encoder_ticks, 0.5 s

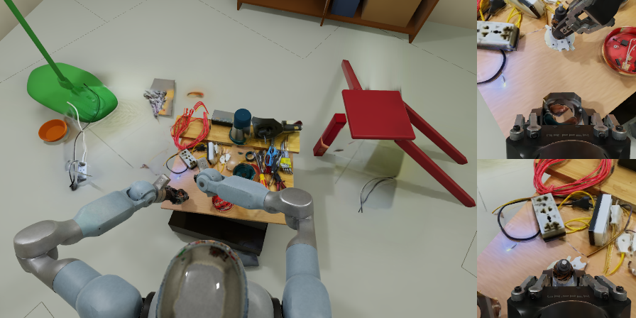R joints 8 84 -66 66 107 -27 45, 606 134 275, 48 22 -85, 42 -91 0, 29. L joints 0 -31 60 -93 -68 35 2, 503 223 257, 35 -31 -88, -66 -75 0, 54. Camera 2 -42 1514, 49 0 -87, 5 -100 2
2136,3008,1293,2801,3270,1736,2556,29,2045,1700,2729,989,1275,2447,2072,54

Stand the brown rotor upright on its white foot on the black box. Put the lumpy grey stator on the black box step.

2119,2955,1290,2911,3277,1766,2617,0,2068,1737,2731,931,1264,2435,2031,13
